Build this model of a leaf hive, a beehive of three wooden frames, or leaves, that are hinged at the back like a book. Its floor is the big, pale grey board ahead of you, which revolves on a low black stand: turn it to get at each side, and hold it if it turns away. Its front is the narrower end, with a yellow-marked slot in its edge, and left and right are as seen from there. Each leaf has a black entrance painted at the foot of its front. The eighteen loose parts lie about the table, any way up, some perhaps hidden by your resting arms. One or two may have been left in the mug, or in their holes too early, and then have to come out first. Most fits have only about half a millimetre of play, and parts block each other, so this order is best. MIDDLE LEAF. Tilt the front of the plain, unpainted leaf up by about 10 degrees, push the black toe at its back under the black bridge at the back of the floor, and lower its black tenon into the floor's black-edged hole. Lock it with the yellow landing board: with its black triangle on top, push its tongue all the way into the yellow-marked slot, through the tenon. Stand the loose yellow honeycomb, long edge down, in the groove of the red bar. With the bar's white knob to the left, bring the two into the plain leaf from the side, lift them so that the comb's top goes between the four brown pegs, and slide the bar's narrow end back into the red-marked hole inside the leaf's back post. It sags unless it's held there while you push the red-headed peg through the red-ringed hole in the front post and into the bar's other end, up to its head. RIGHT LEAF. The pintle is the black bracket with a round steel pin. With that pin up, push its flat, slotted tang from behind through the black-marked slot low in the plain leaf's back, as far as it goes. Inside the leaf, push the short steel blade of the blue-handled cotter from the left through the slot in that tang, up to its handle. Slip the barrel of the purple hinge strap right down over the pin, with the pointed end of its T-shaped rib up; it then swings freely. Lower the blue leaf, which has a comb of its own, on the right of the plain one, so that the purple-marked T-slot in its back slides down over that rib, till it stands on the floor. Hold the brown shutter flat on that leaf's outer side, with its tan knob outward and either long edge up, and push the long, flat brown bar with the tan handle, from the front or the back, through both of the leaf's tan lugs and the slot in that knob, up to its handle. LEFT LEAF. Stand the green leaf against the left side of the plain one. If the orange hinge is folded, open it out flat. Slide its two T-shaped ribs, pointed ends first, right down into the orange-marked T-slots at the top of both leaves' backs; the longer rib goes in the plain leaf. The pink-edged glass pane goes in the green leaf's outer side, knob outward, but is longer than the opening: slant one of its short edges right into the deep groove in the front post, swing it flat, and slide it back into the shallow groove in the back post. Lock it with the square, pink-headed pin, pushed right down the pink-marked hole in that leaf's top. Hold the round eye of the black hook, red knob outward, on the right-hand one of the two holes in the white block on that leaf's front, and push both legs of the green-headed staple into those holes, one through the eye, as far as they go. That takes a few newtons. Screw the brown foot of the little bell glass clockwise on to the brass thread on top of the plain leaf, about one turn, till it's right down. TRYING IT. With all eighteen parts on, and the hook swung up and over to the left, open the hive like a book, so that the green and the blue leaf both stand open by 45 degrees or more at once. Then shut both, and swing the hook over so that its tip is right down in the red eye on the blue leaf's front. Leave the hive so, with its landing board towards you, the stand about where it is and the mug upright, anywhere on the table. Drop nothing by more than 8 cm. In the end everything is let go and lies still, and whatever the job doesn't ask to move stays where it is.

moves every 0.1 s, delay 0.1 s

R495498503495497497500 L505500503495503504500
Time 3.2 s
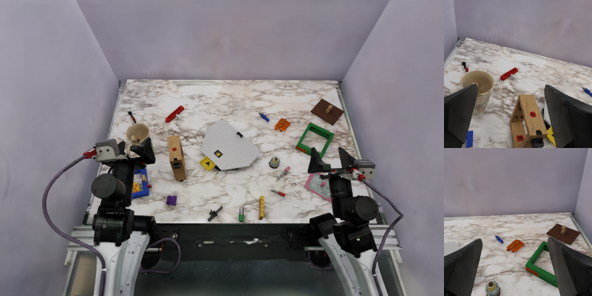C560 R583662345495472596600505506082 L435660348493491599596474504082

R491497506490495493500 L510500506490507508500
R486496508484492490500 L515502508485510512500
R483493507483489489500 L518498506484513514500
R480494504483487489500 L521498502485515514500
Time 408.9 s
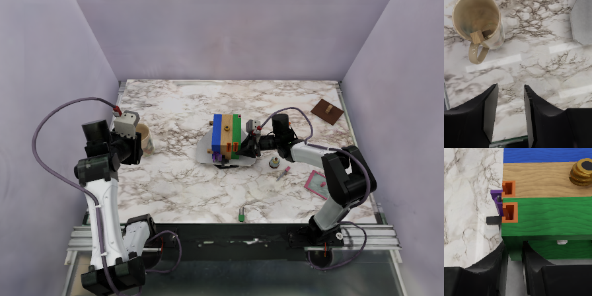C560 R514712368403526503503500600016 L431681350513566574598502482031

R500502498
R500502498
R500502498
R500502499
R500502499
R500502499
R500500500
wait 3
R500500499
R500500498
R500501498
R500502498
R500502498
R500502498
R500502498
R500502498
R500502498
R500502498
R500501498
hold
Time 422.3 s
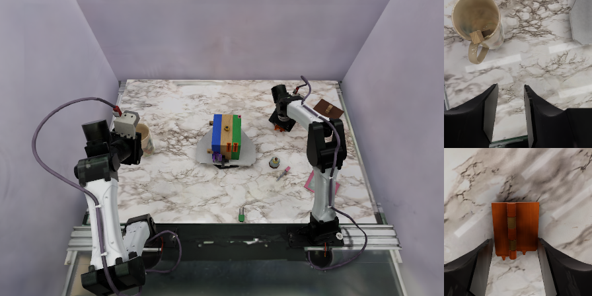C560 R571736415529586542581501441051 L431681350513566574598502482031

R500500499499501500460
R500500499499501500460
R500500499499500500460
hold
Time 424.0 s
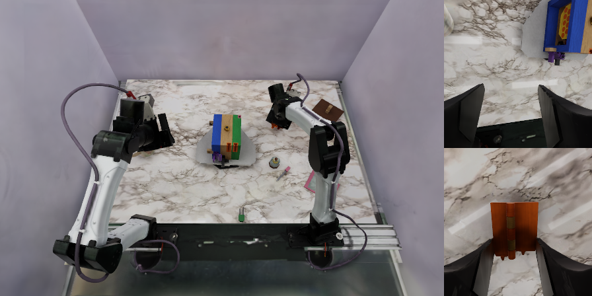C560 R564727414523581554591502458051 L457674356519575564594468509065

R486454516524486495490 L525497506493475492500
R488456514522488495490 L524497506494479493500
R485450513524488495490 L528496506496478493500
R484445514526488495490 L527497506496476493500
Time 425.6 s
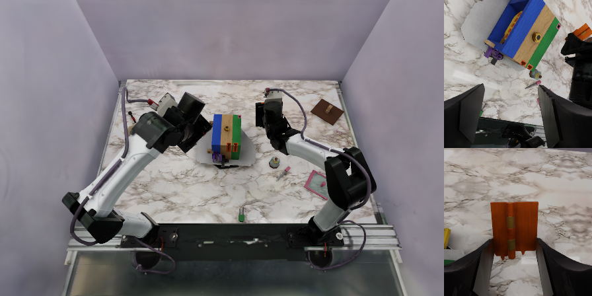C560 R545700407495531595599488509051 L484669359509577564570450550065

R491433483531494498490 L498502501
R492434480531494499490
R491435475531494499490
R494445475527495499490
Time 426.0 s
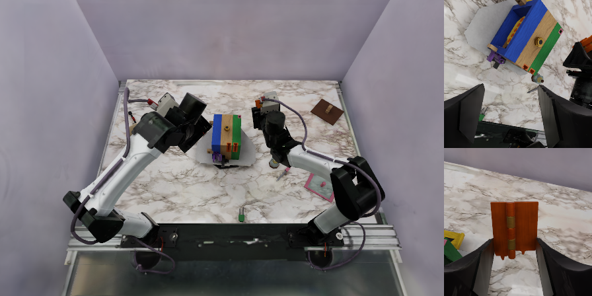C560 R541690402487513598597480515051 L483669359507576565571450551065

R489443471528494500490
R487441468529493500490
R490447469527494501490
R482452468524492500490
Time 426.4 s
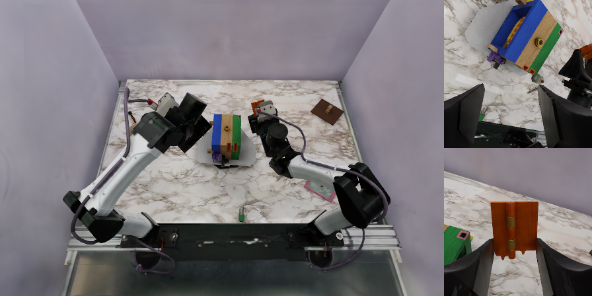C560 R535684394478499598594472520051 L483669359507576565571450551065

R477455471523491501490
R472460470521490501490
R469466468519489500490
R468472469517489500490
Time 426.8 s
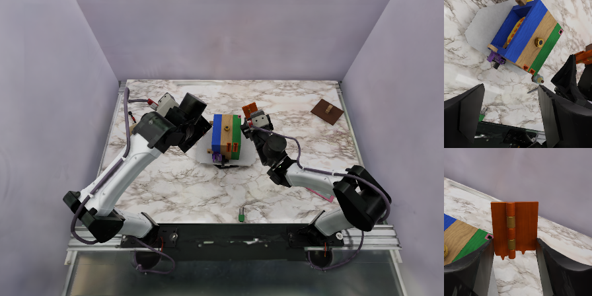C560 R526678387468487594590466526051 L483669359507576565571451551065

R467478469516489499490
R464487472513488498490
R462493475510488498490
R461494477508487498490
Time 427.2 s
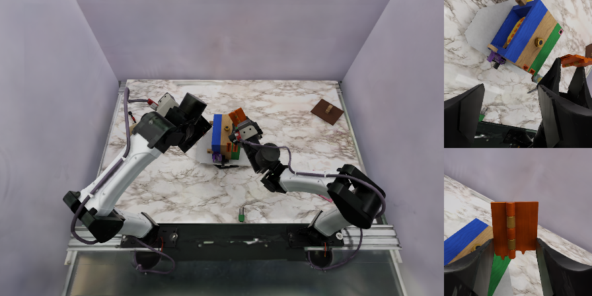C560 R514679379457484589585459534051 L483669359507576565571451551065

R473488483508491501490
R472483483509490503490
R469479483509490504490
R464479481509489504490
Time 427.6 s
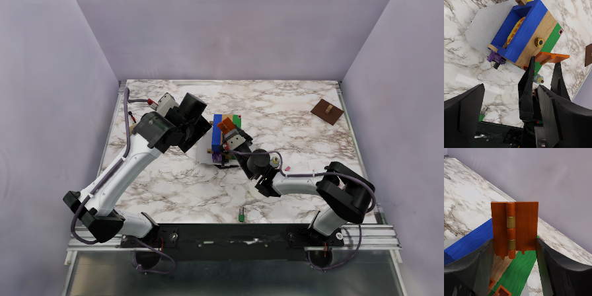C560 R505685375448489585578453542051 L483669359507576565571451551065

R469477482509490505490
R474476483508491506490
R480475486508493507490
R481473486508493507490
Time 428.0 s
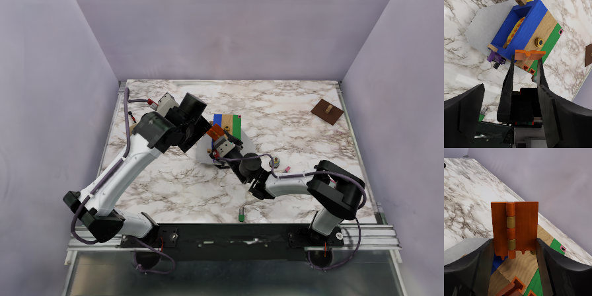C560 R496688371441491580573451548051 L483669359507576565571451551065

R482474487508493507490
R485474488508494507490
R487474489508495507490
R488475489507495507490
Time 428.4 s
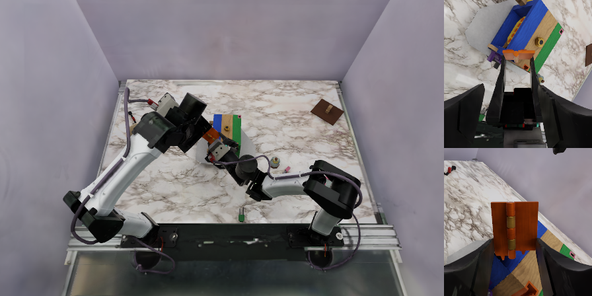C560 R492689369438491578570449550051 L483669359507576564571451551065

R488477490507495507490
R488478490506495507490
R489478491506495507490
R491478491506495507490
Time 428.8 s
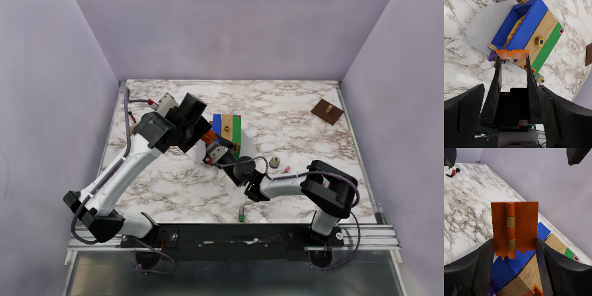C560 R490689367437490577569449551051 L483669359507576564571451551065

R493478492506496507490
R494477493506496507490
R496475494506497507490
R496474494506497508490
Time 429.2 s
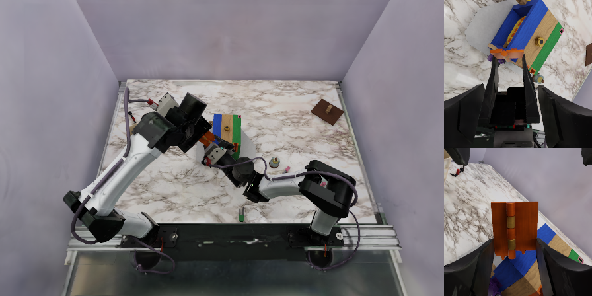C560 R489690367435491576568448552051 L483669359507576564571451551065

R497474495506498508490
R499476496505498507490
R500479498504499506490
R502484499503500505490
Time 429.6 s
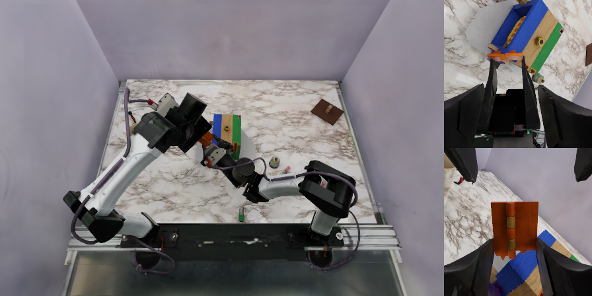C560 R488686365434486574568449552051 L483669359507576564571451551065

R502488500502500503490
R502491500
R502495500
R502497500
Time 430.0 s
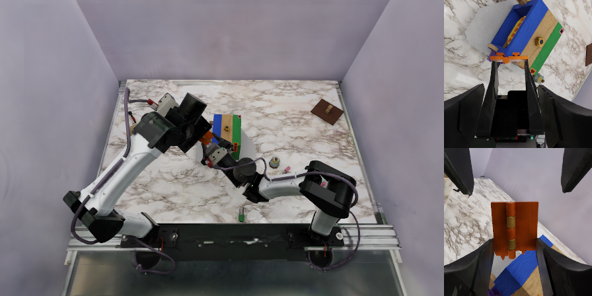C560 R488684365434483573570450551051 L483669359507576564571451551065

hold
R500503501
R500504501
R500504501
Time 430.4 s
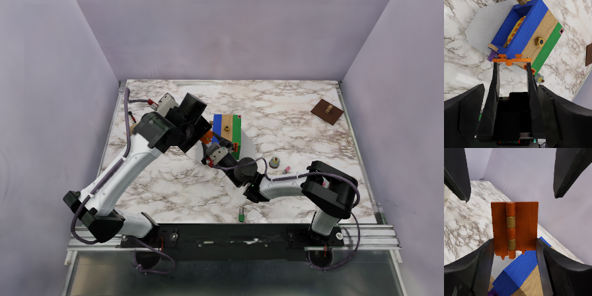C560 R488683365434482573570450551051 L483669359507576564571451551065

R500504501
R500504501
R500503501
R500503501
R500503501
R500503500
R500503500
R500503500
R500503501 L500502502499500500500
R500502500 L500504504
L500505506498501500500
L500505507
L499505508
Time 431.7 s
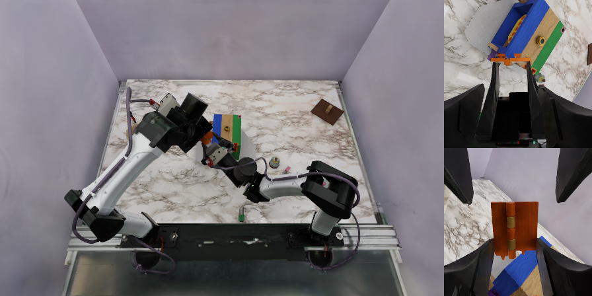C560 R488683365434483573570450551051 L484670360508577563571452551065

L498505509499500499500
L498506509
L499505508499500499500
L500505508
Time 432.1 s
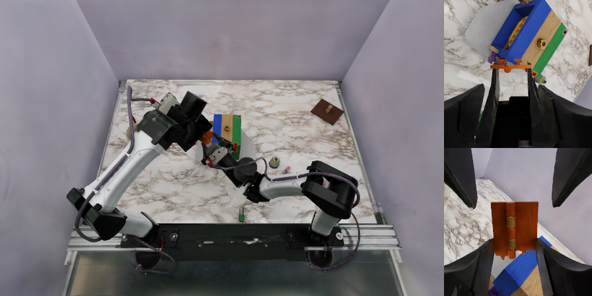C560 R488683365434483573570450551051 L483672362508578562571452552065

L501505507
L500506508
L499505507
L499504507
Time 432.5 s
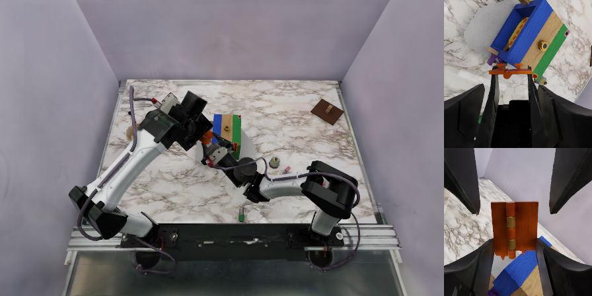C560 R488683365434483573570450551051 L484674363508579561571453552065

L500504508
L500505508
L500506508
L499506509
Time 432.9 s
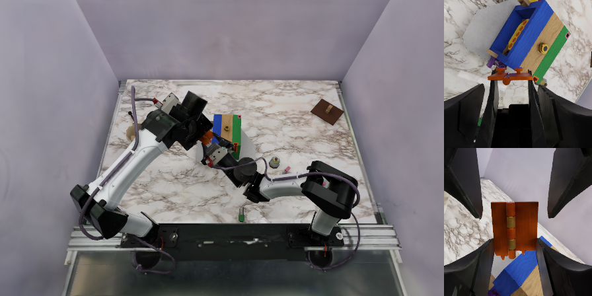C560 R488683365434483573570450551051 L484676364508579561571453552065

L499504508
L499502507
L499501505
L499500503
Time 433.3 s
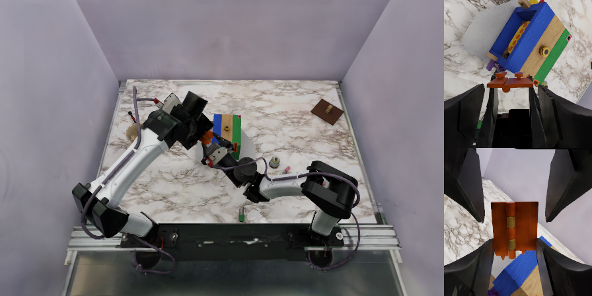C560 R488683365434483573570450551051 L484677366508579561571452551065

L499500503
L498499503
L498499502
L498499502
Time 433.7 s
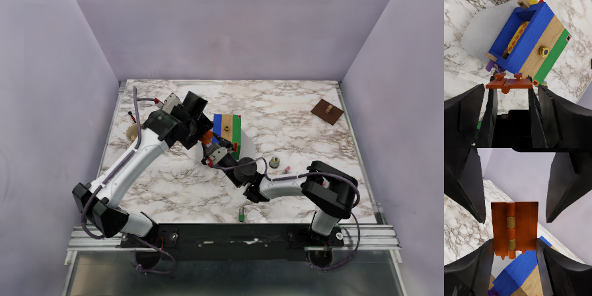C560 R488683365434483573570450551051 L484678366508578561571452551065

hold
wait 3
L499500501499500501500
L497501502
L498501502
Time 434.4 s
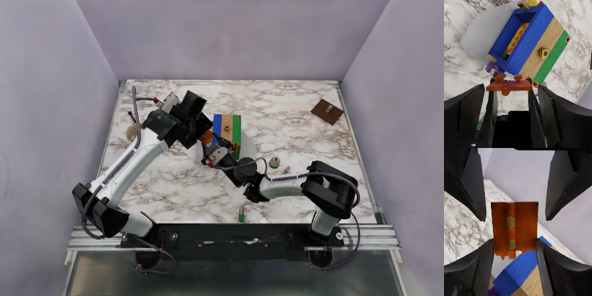C560 R488683365434483573570450551051 L484678367508579561571453552065

L498499501
L500498500
L500497500
L500497500
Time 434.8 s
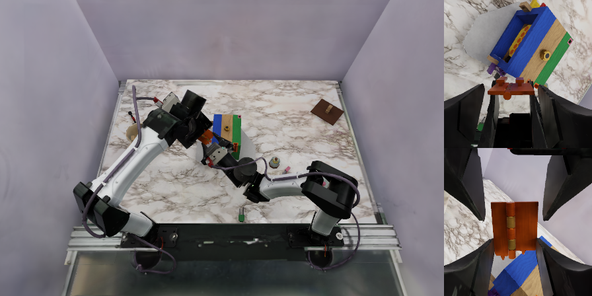C560 R488683365434483573570450551051 L483678367508579561572453552065

L500497500
L500497499
L500497499
L500497499
L500497499
L500497500
L500498500
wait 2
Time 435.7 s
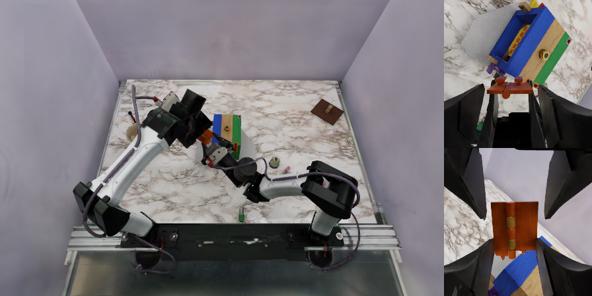C560 R488683365434483573570450551051 L483678367508579561572453552065

hold
L500500500499500500460
L500500500499500500460
L500500500499500500460
